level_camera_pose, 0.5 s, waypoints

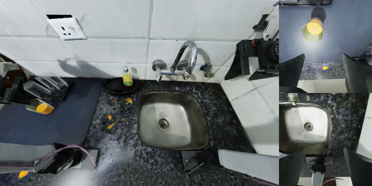R 360 247 216, 1 90 43, 100 0 -2, 87. L -529 357 170, 4 97 25, 100 -3 -3, 87. Camera 543, 0 86 51, 100 0 0
R590562304501590543600500498087 L368589292504597525600497497087

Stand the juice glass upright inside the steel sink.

L359596292503597524600499494087
